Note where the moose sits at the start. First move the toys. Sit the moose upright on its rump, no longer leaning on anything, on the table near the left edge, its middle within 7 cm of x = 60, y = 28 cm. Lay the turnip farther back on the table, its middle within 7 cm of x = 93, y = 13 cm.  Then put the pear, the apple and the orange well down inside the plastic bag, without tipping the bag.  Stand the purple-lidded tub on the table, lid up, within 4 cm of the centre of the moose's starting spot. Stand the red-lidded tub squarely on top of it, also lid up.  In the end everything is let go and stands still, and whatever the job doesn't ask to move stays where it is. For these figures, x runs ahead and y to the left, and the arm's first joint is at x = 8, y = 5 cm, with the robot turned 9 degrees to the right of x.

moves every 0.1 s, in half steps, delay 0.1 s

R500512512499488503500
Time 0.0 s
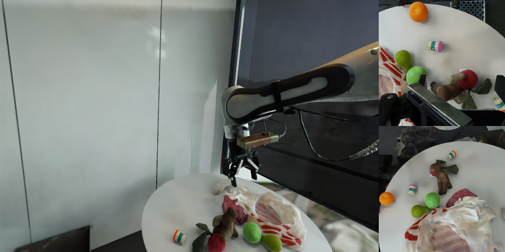C508 R556570381522597487408516464088e617486298

R500526525497476506500
R499536535497462511500
R501542543495454512500
R503540542493450513500
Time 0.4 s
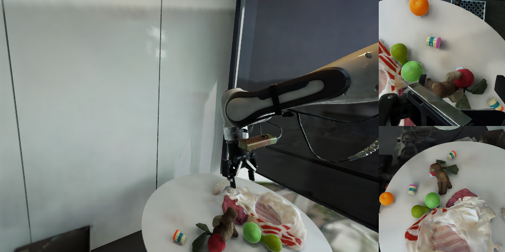C508 R555574384520597488414512451088e616486300

R504538541496448514500
R502534538496446514500
R503532535496446514500
R502530533498446513500
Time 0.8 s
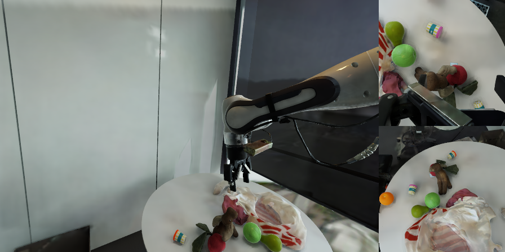C508 R555578389517598490426505433088e616486302

R501528531498446513500
R501528531499446514500
R500528530499446514500
R500528530499446514500
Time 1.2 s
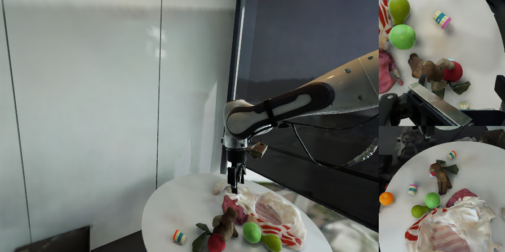C508 R555583394513599493449500414088e616486304

R499530528499446514500
R498530529499448514500
R497530527499448514500
R497530527499446514500
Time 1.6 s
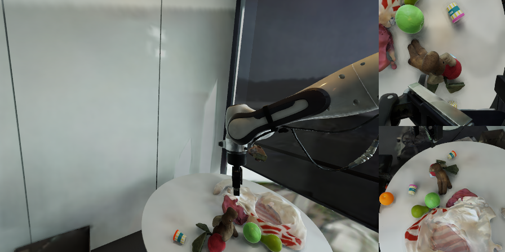C508 R555587397510599495471498404088e615487306

R496530530501446513500
R496532530501446513500
R495536532501446513500
R496540534502448512500
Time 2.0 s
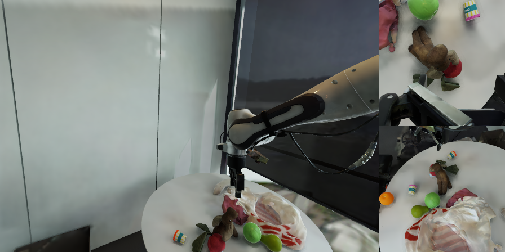C508 R555592402506600498501498400088e615487309

R495544537502448512500
R495554537501458511500
R497562536500466509500
R496546525499478507500
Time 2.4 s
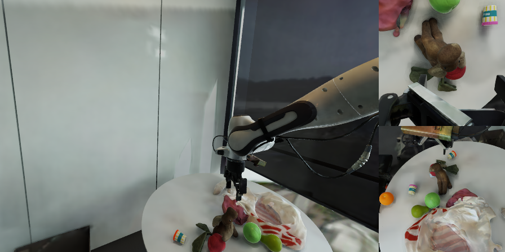C508 R555598407503600500522499402088e614488312

R495528516501488506500
R496510509500494504500
R496498505500496504500
R496496505
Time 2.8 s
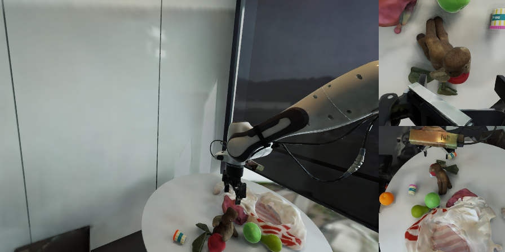C508 R555603409502600499527499404088e613489316

R496496505
R497496504
R499496503
hold
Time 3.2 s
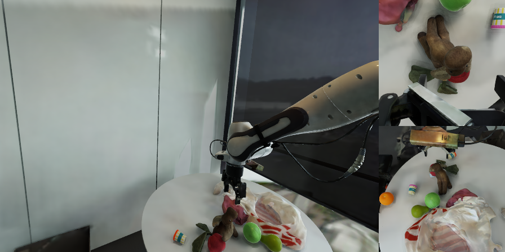C508 R555603409501600499528499404088e613489316

hold
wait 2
R498524496
R495552491502498499500
R495574491
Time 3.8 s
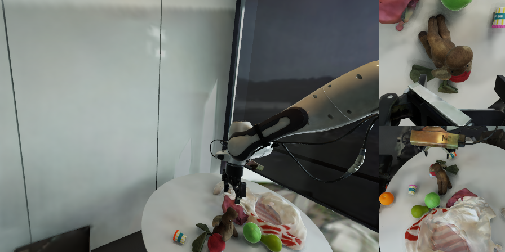C508 R554604409500600500529500404088e612490317

R495584491
R496578493
R497566495
R498544496
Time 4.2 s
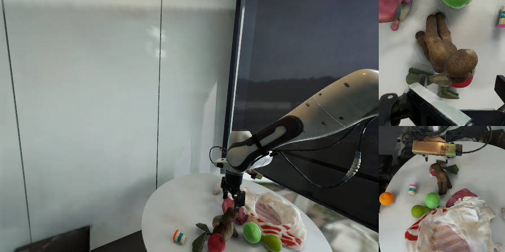C508 R554613409499600500529500404088e611491320

R498536496
R501532497
R500532496
R500534496
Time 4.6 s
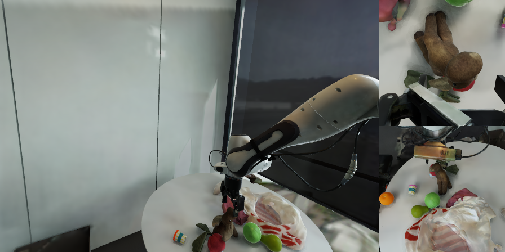C508 R554618409498600499529500404088e610492322

R501534497
R501534497
R503534496
R503526496
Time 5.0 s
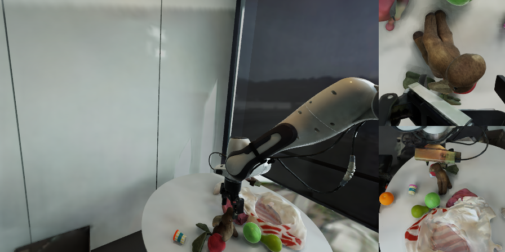C508 R554621409498600499529500404088e609492324

R503520496
R503516496
R503512496
R503512496
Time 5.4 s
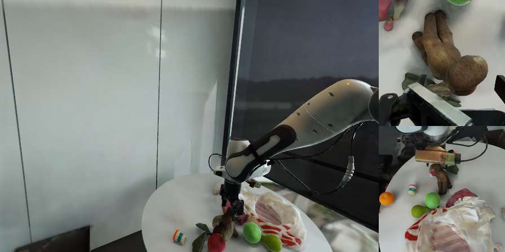C508 R554622409498600499529500404088e609493324

R501512497
R499508498
R499504498
hold
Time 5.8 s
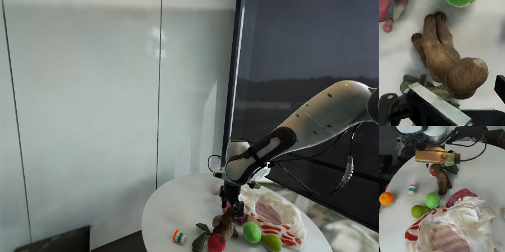C508 R554623408500600500530500405088e609493325

hold
hold
hold
R500498500501500502460
